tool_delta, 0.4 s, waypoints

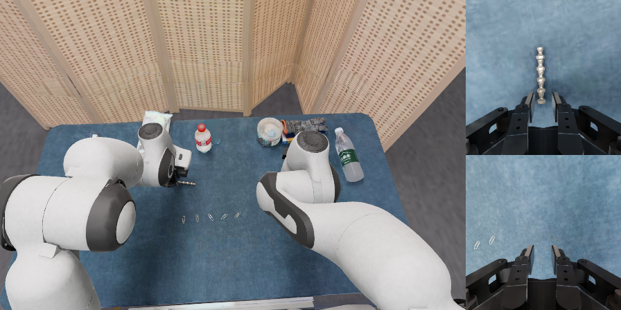R 180 897 355, 0 100 0, 98 0 -22, 24. L -204 1047 479, 6 100 0, -15 1 -99, 24. Camera 1084, 1 87 49, 100 -1 0

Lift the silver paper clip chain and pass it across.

R500500500500500500499 L500497514500500500499
